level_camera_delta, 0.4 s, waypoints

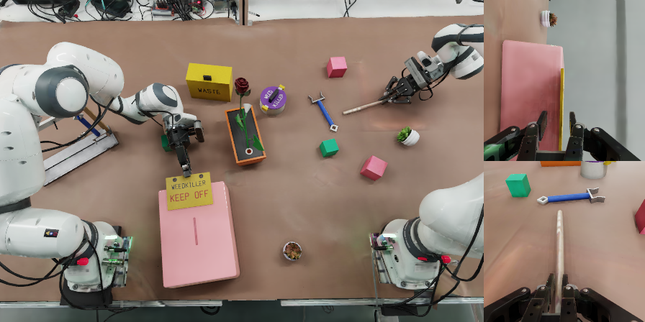R 579 1028 636, -68 70 -22, -30 1 95, 12. L -191 942 287, 29 0 -96, 2 -100 1, 34. Camera 1045, 0 94 34, 100 0 0

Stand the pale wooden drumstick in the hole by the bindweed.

R500501499500500500488 L502497491502498497501
